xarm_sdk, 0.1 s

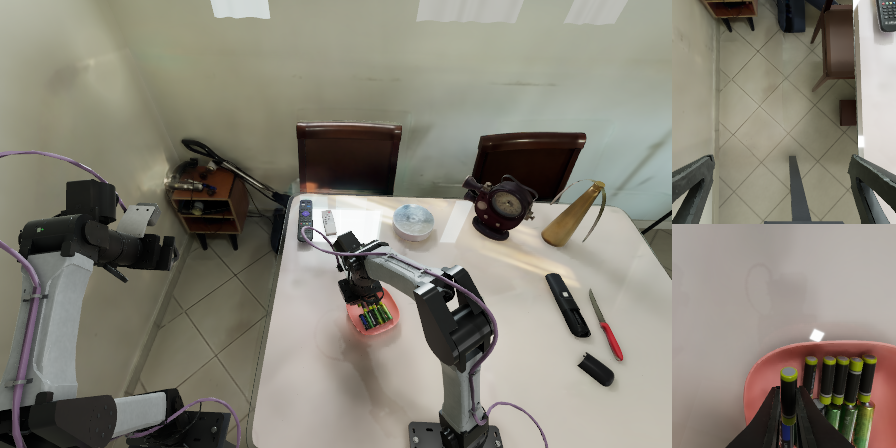R 327 -92 51, 11 5 -99, 42 -91 0, 10. L 277 356 305, 48 1 -88, -1 -100 -2, 90. Camera -109 -49 885, 64 2 -76, 4 -100 0
right.set_servo_cartesian([326.6, -92.5, 50.9, -180.0, -7.1, 24.7])
right.set_gripper_position(91)
left.set_servo_cartesian([277.0, 356.0, 305.2, -178.9, -28.9, -1.3])
left.set_gripper_position(849)

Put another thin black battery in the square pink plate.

right.set_servo_cartesian([323.2, -95.2, 33.1, -180.2, -6.3, 24.4])
right.set_gripper_position(39)
left.set_servo_cartesian([276.9, 356.2, 305.2, -178.9, -28.9, -1.2])
left.set_gripper_position(850)
